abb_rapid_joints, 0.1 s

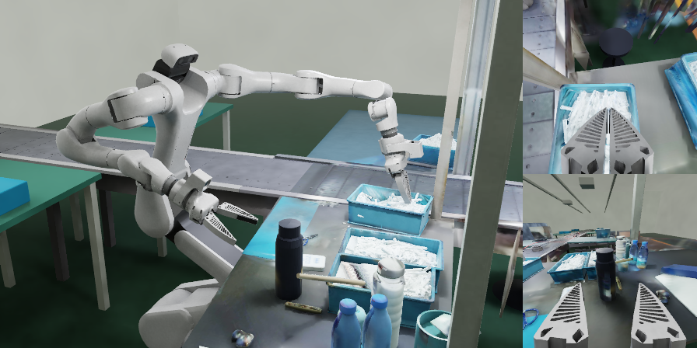R joints -143 5 8 -166 6 -25 8, 214 -248 177, 93 3 -37, 1 -100 -4, 119. L joints -14 44 81 -53 -101 70 19, 547 353 108, 34 -1 -94, -4 -100 0, 4. Base. Camera 849 -1392 824, -42 84 -34, 89 45 0
T_ROB_R: MoveAbsJ [-143.1,4.7,7.8,-166.4,5.7,-25.0,7.7], vmax, fine, tool0;
T_ROB_R: g_MoveTo 118.6;
T_ROB_L: MoveAbsJ [-13.8,43.8,80.7,-52.6,-101.3,70.4,19.2], vmax, fine, tool0;
T_ROB_L: g_MoveTo 3.7;
Set_base [0.0,0.0,0.0];

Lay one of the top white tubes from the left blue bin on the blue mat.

T_ROB_L: MoveAbsJ [-15.9,43.8,80.1,-52.3,-102.4,72.7,20.5], vmax, fine, tool0;
T_ROB_L: g_MoveTo 0.0;
